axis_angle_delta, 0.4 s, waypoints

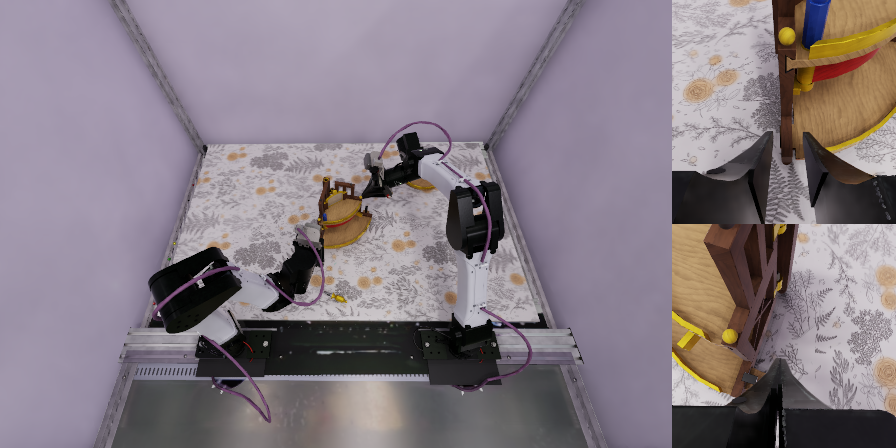R 436 -63 108, -5 90 -44, 100 8 5, 0. L 287 85 73, 95 -23 -23, -23 -97 0, 25. Camera -121 10 858, 51 2 -86, 1 -100 -2

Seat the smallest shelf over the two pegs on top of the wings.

right position: -1.3 0.4 -0.1; rotation: 0.30 0.92 0.26 3.2
left position: 0.0 0.0 0.0; rotation: 0.57 0.79 0.25 0.1; gripper: 2.4
